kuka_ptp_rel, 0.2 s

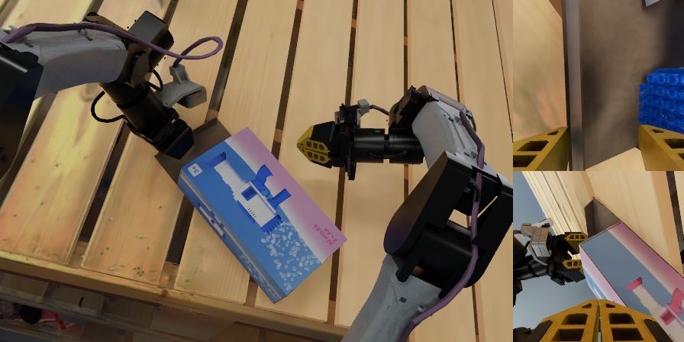R joints -11 134 108 -80 -60 0, 423 -185 97, 2 88 -47, -34 -44 -83, 0. L joints -18 126 89 -45 35 12, 387 25 28, -6 -58 -81, -52 -68 52, 46. Camera 1 -5 709, 49 -15 -86, 16 -95 26

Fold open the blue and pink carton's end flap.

L: PTP_REL {A1 0.71, A2 -1.51, A3 -1.25, A4 1.02, A5 -1.23, A6 1.08}
L: GRIP(45.5)
